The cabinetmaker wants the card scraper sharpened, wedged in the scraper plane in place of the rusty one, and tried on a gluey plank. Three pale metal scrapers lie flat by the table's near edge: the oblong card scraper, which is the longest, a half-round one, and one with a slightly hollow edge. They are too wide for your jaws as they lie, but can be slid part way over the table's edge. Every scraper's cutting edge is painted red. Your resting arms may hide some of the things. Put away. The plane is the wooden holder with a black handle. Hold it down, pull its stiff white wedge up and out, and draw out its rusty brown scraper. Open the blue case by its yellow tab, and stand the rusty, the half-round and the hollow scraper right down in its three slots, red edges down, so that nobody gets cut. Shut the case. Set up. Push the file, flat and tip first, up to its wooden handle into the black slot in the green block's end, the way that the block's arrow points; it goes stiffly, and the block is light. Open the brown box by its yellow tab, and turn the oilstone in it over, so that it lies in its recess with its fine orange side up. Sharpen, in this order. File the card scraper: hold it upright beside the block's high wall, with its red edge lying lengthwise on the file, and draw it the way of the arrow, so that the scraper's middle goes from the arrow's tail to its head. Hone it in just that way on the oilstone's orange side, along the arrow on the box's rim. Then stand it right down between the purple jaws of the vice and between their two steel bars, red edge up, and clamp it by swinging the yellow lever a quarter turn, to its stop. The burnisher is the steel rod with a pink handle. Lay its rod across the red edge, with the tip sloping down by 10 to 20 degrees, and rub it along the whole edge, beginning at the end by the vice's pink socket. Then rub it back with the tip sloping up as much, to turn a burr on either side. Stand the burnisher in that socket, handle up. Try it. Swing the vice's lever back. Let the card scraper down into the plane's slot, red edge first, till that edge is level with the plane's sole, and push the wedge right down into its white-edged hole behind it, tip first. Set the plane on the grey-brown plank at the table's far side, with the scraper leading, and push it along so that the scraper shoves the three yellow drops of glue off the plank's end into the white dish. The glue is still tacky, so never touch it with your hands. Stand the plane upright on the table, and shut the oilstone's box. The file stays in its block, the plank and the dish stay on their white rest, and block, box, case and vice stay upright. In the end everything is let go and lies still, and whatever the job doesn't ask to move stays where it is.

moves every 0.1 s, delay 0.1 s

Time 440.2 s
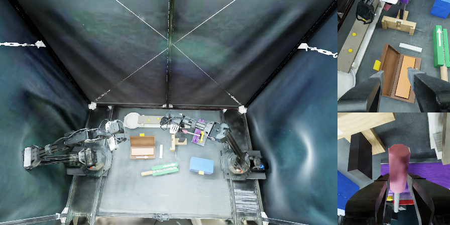C564 R527788358542589484535500593022 L444736329572565524531501405030

R501505499
R502504500
R502504500
R502504500
R502504499
R502505500
R502504499
R501504499
R501504499
R504504506500500500490
R506504511
R507503516500500501490
R509503519
R509502521501500502490
R508502522
R508502523501500502490
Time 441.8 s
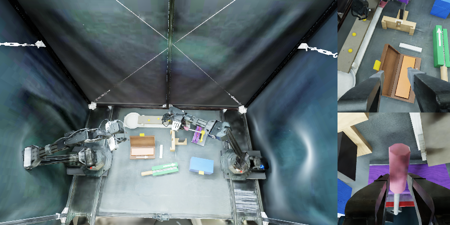C564 R530789365541590485535500594022 L444736329572565524531501405030

R508502524
R507502524501500503490
R507502524
R507503523501500502490
R506503522
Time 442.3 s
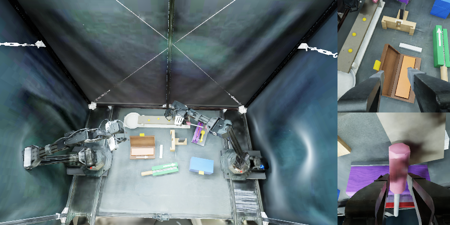C564 R534788374537592485535501594022 L444736329572565524531501405030

R504505516501500501490
R503506512
R502506511
R502506511500500501490
R502507508
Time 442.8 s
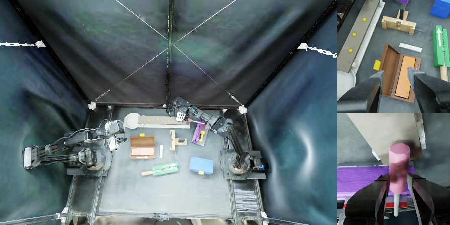C564 R536787381535593487535500594022 L444736329572565524531501405030

R501507508
R501506509
R503507510
R503507510
R502507508500500500490
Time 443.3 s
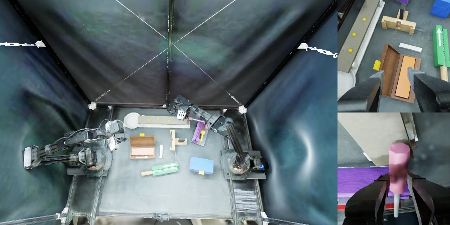C564 R537788384534593487535500594022 L444736329572565524531501405030

R501508505
R501507503
R501507503
R501507503
R501507502
R501507502
R501507502
R501507502
R501507502
R501507502
R501507502
R501507502
R501507502
R501498501
R500490501
R498487493
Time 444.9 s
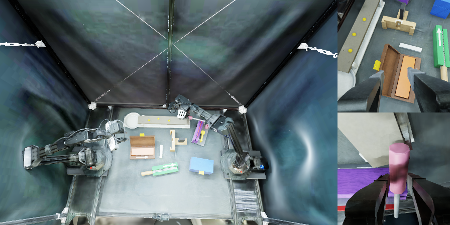C564 R537787385533593487535500594022 L444736329572565524531501405030

R494486485
R490490474500500499490
R488495465
R487499460499499498490
R487501459
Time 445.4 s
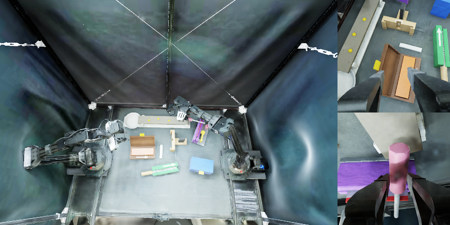C564 R536784378535593486536500593022 L444736329572565524531501405030

R491500472
R492500475500499499490
R493500476
R493501476500500498490
R494500480
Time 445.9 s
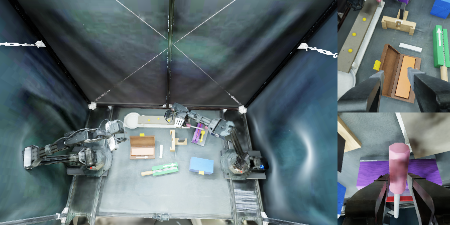C564 R533785367537592486536500593022 L444736329572565524531501405030

R495500482
R496499485
R495499485
R496500485
R496499486
